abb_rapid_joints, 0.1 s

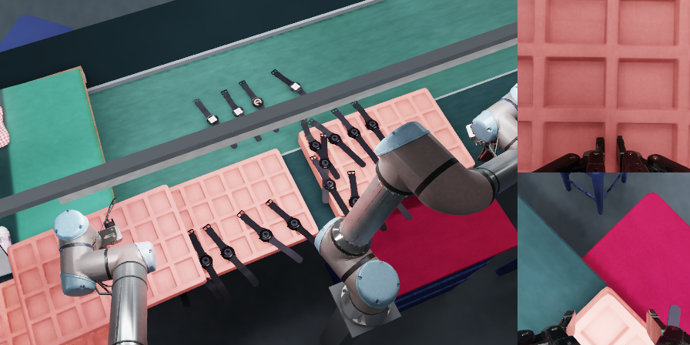R joints 14 -71 98 -117 -90 -120, 270 -841 142, 1 0 -100, -70 71 -1, 76. L joints 79 -103 133 -121 -91 -102, 365 369 131, 0 0 -100, -100 -4 0, 15. Camera -228 129 1622, 42 -17 -89, -38 -93 0
T_ROB_R: MoveAbsJ [13.6,-71.4,98.4,-117.1,-90.0,-120.4], vmax, fine, tool0;
T_ROB_R: g_MoveTo 75.9;
T_ROB_L: MoveAbsJ [79.3,-102.6,133.1,-120.7,-90.6,-102.3], vmax, fine, tool0;
T_ROB_L: g_MoveTo 14.8;

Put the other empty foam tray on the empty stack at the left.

T_ROB_R: g_MoveTo 76.5;
T_ROB_L: MoveAbsJ [99.0,-101.6,133.1,-121.6,-90.6,-81.7], vmax, fine, tool0;
T_ROB_L: g_MoveTo 0.3;
